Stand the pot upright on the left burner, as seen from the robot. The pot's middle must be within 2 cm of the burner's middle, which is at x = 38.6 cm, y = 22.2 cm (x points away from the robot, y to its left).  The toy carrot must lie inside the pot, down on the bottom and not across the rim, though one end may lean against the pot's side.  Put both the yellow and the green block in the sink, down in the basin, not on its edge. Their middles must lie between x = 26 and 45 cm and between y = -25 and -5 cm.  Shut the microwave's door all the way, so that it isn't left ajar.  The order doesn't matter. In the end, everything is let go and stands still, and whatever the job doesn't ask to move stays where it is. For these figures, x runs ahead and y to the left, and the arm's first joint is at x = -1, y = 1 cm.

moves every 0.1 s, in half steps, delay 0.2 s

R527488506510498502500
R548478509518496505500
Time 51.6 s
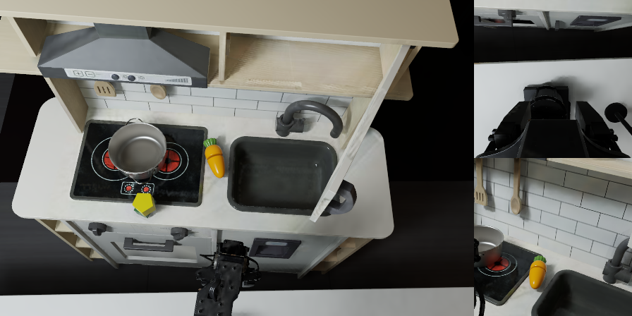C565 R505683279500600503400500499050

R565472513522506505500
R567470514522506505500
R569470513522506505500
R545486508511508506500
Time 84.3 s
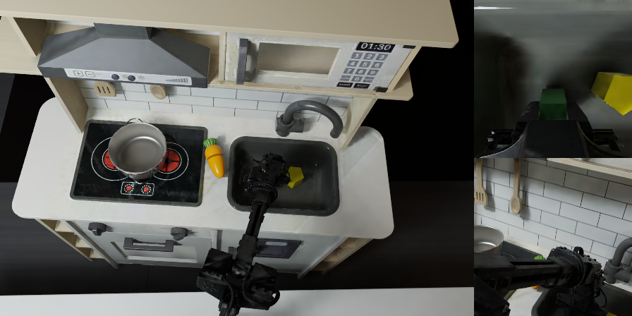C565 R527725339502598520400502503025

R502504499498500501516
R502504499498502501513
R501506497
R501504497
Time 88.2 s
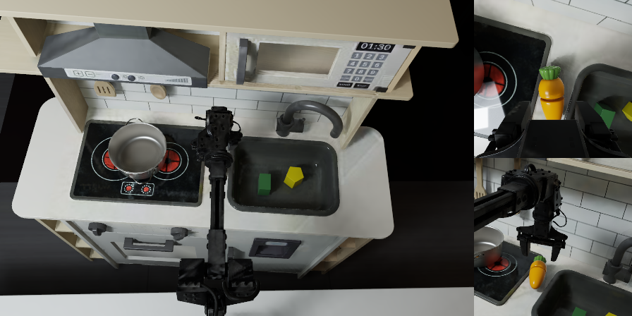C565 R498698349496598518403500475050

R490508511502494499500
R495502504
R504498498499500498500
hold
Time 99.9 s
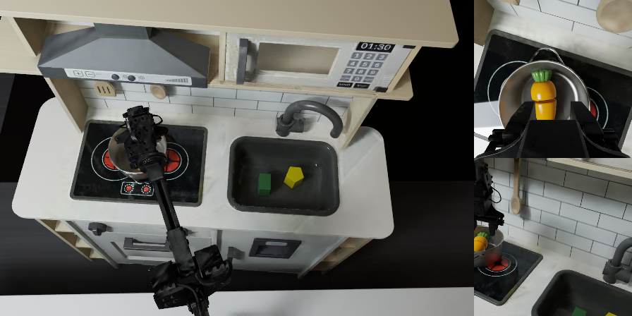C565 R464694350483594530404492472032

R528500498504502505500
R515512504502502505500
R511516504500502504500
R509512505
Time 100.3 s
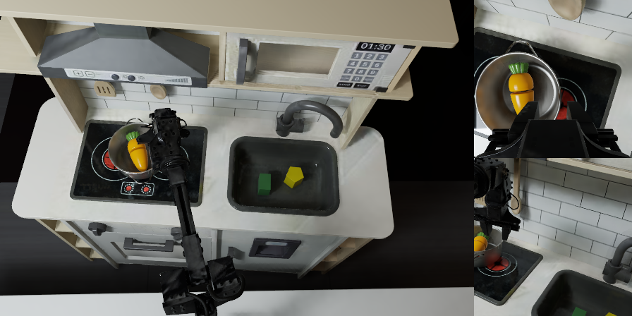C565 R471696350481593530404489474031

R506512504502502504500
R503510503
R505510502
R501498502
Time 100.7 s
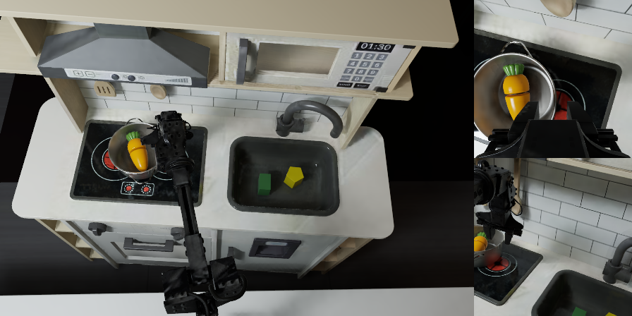C565 R472698350479593531404487475031

R496488500
R497492499
R498494501
R497496499
R497496499
R497496499
R497496499
hold
R493514503
R485532507
R485542511
R488552512
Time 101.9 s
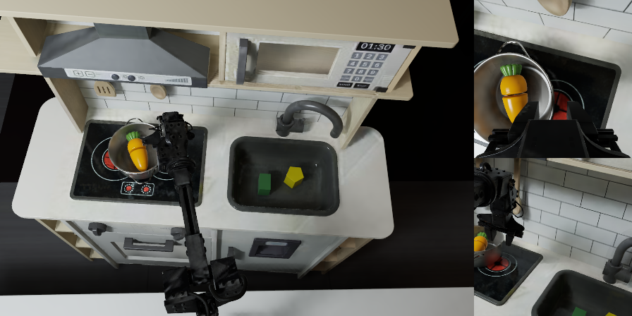C565 R472699352479592533404487475031

R489534505500498500469
R493518499498498501469
R493506499500498500484
R495504498500498500494
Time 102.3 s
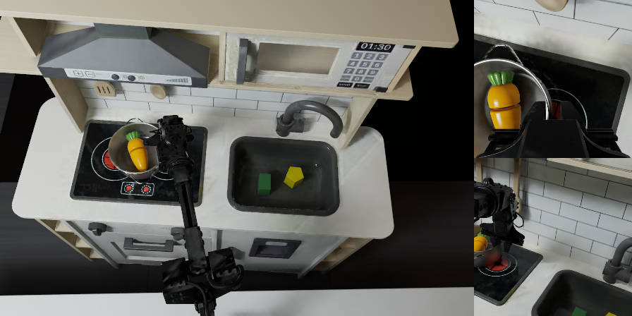C565 R471705354479592533404487476006

R497504499500498500494
R497502499500498500494
R497486499
R497470499
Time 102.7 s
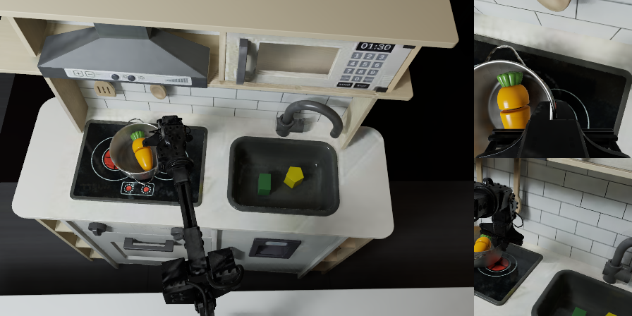C565 R471705354479592533404487476006

R495456498
R493442499504500498494
R495462504
R497490503
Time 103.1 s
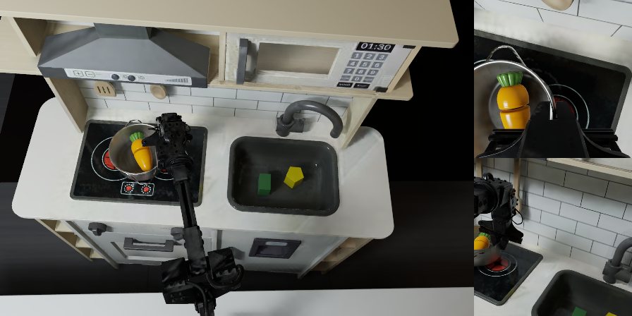C565 R471701353479593529404486475006

R498494501503500501494
R498492501
R498492501
R498492501
R498492501
R500492500
R498494501
R498492501
R498492501
R498494501
R498492501
R498492501
R498492501
R498492501
R498494501
R498494501
R498492501
R498494501
R500494500
R497492499
R498494501
R500494500
R500494500
R498494501
R498492501
R500494500
R473496499
R446498496
R431508494
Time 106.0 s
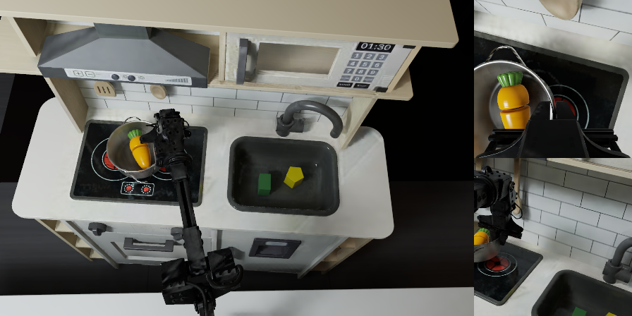C565 R470701352479593529404486476006

R437518496
R450522496
R473510499
R485514500
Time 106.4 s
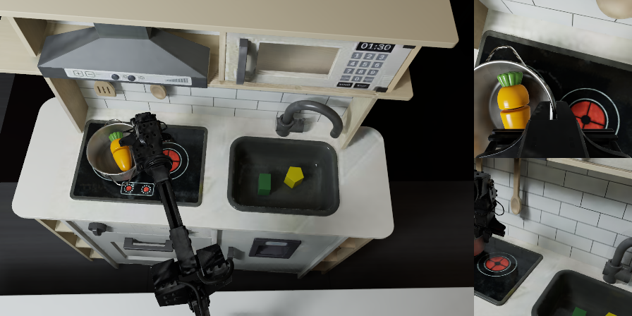C565 R458703351479593529404486475006

R489518500
R493520499
R492518497
R493516499500498500494
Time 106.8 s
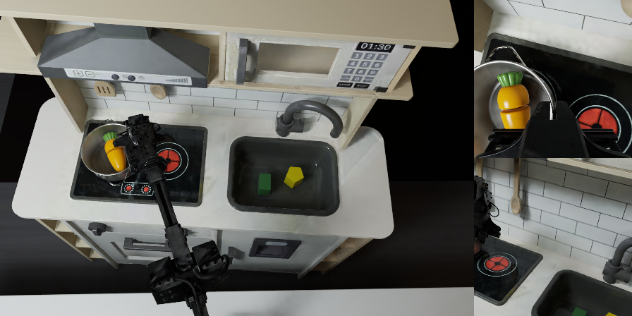C565 R456705352478592532404486474006

R492516497
R497510499
R502500499
R502504499499500498525
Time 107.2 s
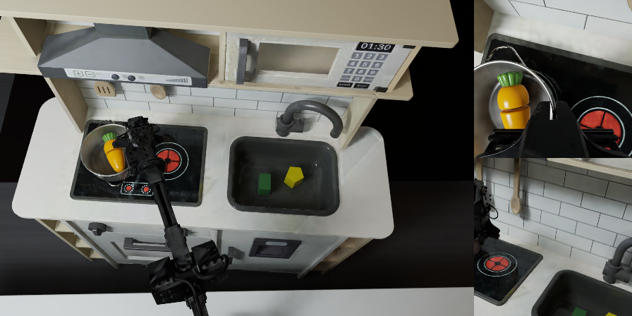C565 R456705352477592533404486474006

R500504500500500500525
R497504499500500500517
R499506498
R499504498
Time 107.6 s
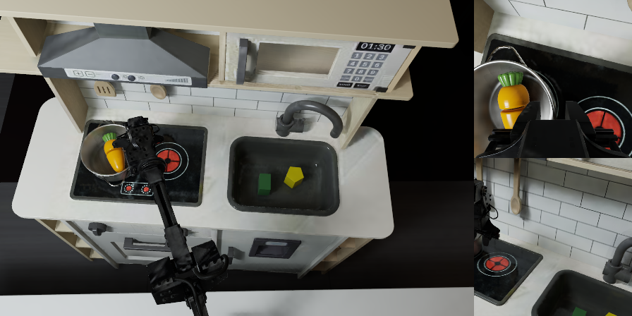C565 R456705352477592533404486474030

R499506498
R499506498
R499506498
R499504498
R499504498
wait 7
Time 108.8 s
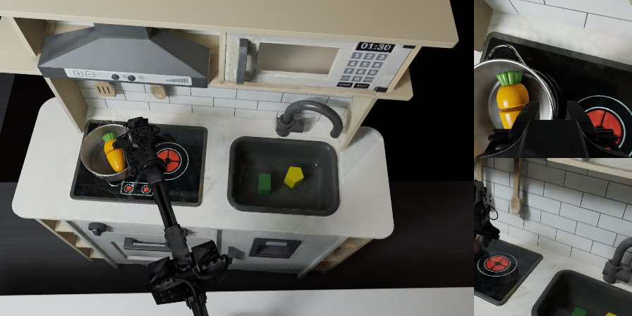C565 R456706352477592532404486474030

R506476493496500495500
R511450484494498492500
R519422469492498488520
R525398458492500488520
R524412450496500491510
R523442448499498492500
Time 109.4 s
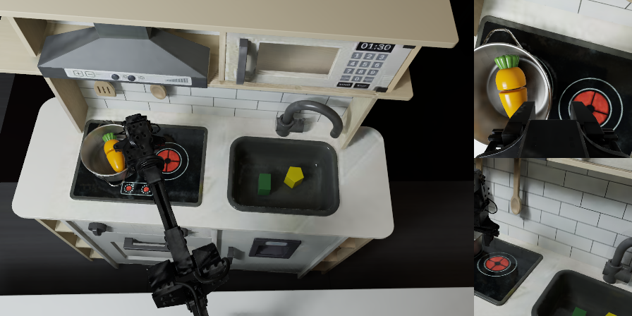C565 R460696345487597522404492475048

R518460448497498493500
R515468456498500495500
R512478464498500495500
R512480468
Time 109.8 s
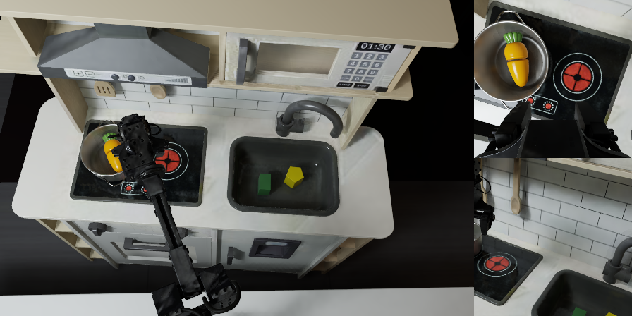C565 R463687338491597521404496474049

R509484472498500496500
R509484476
R507488481498500496500
R505488482
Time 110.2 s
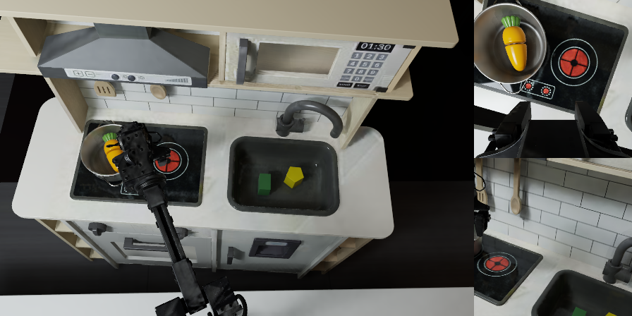C565 R465685332494598520404499474049

R505490482
R505490487
R505492496
R503494501
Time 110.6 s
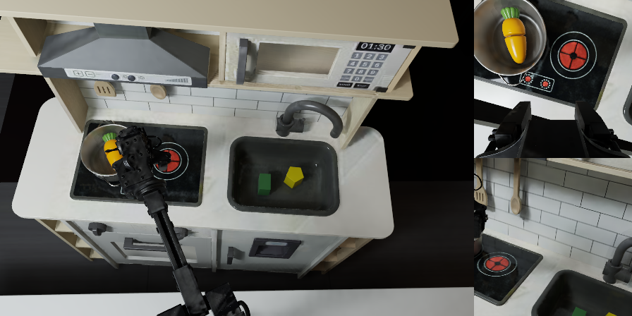C565 R466684329495598519404500474049

R503494501
R503496501
R502496499
R502494499
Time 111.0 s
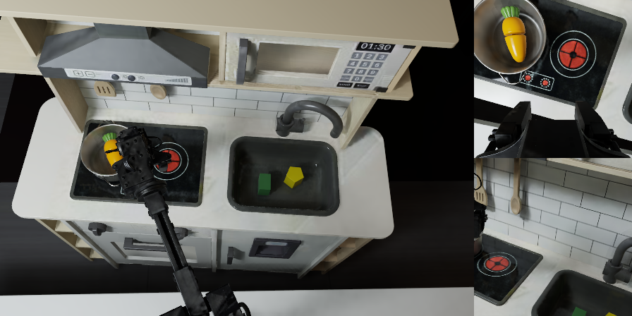C565 R466684329495598519404500474049

R504494498
R504496498
R502496499
R504496500
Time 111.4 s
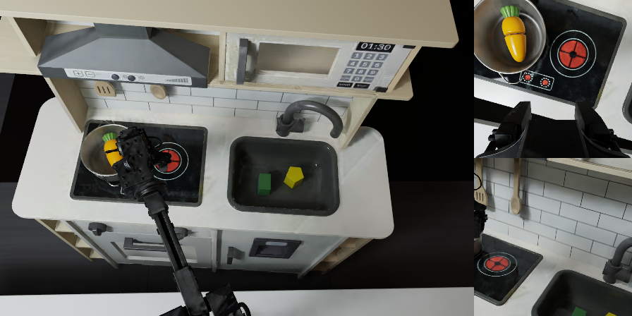C565 R466684329495598519404500474049

R504496500
R502498499
hold
hold
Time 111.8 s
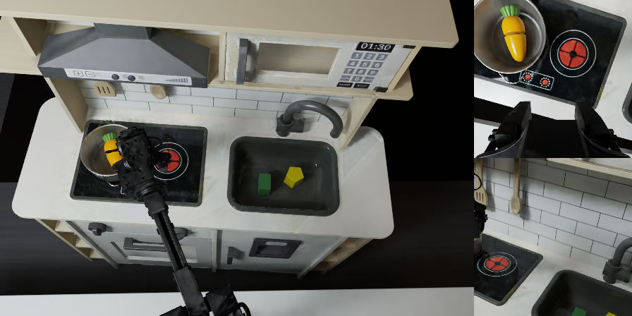C565 R466684329495598518404500474049

hold
hold
hold
hold
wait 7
done
